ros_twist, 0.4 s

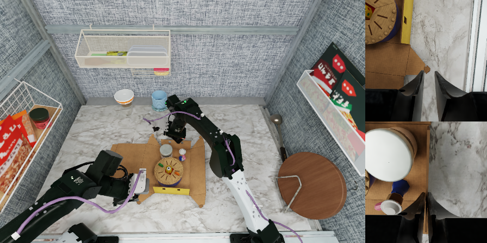R 426 -9 73, 1 33 -94, 100 -4 -1, 4. L 141 136 131, 5 -67 -74, -100 -5 -3, 16. Camera -76 -17 806, 65 -2 -76, -2 -100 1

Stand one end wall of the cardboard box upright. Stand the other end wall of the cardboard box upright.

right_twist: {linear: {x: -0.002, y: -0.001, z: 0.000}, angular: {x: 0.00, y: 0.02, z: 0.00}}
right_gripper: {position: 0.000}
left_twist: {linear: {x: -0.003, y: 0.000, z: 0.000}, angular: {x: -0.01, y: 0.00, z: -0.01}}
left_gripper: {position: 0.016}
